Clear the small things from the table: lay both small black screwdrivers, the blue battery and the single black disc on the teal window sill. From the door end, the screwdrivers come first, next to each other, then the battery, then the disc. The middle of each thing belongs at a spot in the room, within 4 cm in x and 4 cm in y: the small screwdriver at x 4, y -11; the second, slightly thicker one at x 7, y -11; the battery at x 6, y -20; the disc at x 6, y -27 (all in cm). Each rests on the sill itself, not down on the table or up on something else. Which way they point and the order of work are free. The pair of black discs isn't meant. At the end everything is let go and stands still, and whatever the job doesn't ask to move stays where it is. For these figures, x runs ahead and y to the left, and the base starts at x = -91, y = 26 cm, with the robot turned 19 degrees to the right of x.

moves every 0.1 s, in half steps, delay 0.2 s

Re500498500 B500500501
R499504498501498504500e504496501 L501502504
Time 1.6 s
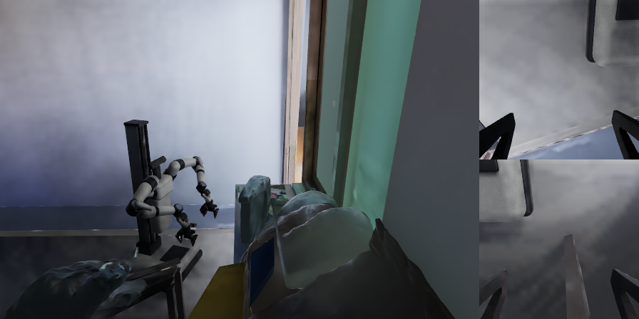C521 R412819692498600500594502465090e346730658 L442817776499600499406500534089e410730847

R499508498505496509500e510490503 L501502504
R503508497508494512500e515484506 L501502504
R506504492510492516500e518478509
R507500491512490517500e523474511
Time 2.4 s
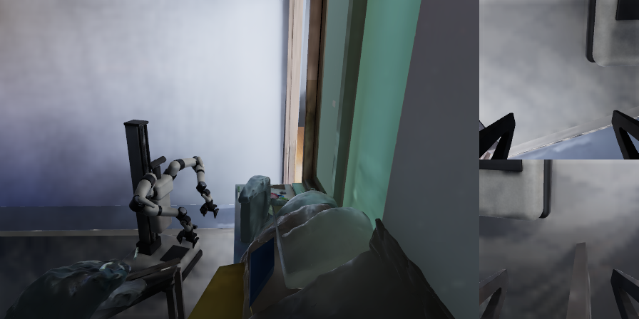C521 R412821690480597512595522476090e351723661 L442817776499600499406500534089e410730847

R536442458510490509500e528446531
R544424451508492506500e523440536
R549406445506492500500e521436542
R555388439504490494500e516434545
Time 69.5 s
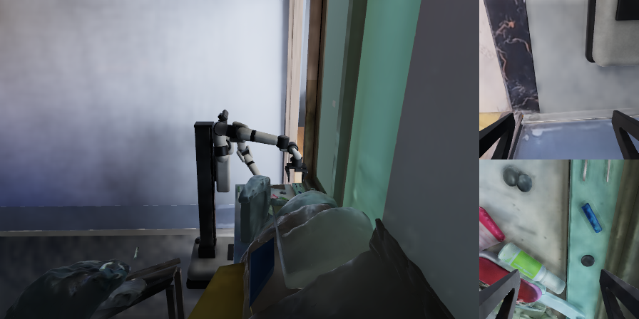C521 R577683644499600500600501500070e492619672 L551817805499600499400499501089e506701840

hold
hold
hold
hold
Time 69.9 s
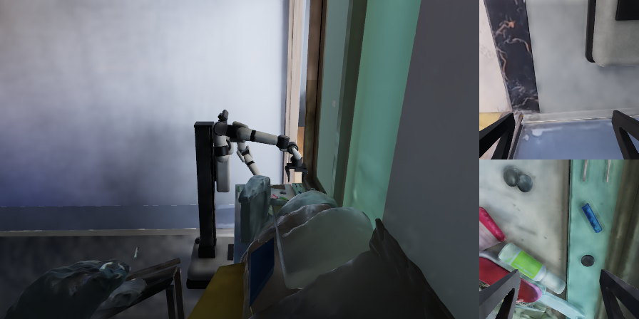C521 R577683644499600500600501500070e492618672 L551817805499600499400499501089e506701840

hold
hold
hold
hold
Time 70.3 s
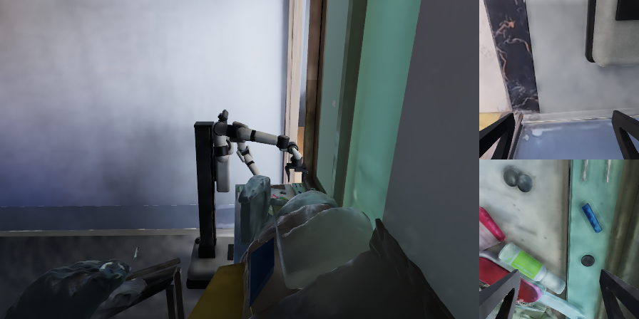C521 R577683644499600500600501500070e492618672 L551817805499600499400499501089e506701840

hold
hold
hold
hold
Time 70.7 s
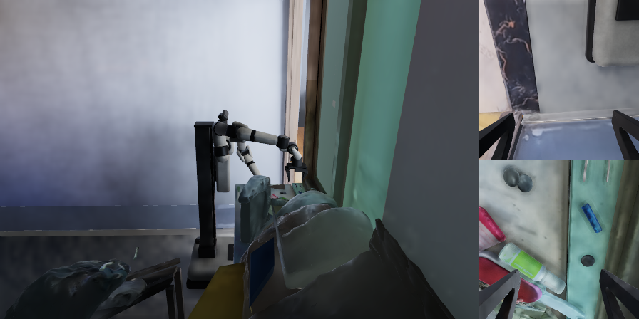C521 R577683644499600500600501500070e492618672 L551817805499600499400499501089e506701840

done
